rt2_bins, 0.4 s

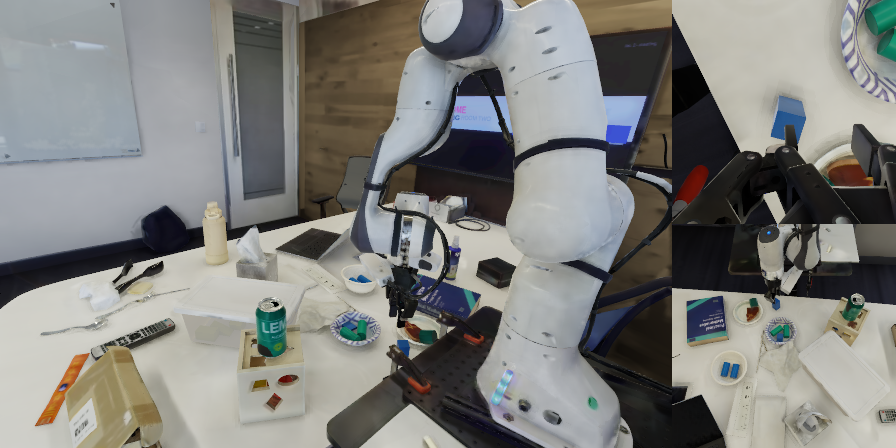R 327 -76 124, -1 3 -100, 89 -45 -3, 45. Camera -100 559 650, 69 -64 -34, -67 -74 4

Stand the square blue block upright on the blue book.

0 118 129 129 127 128 106 125
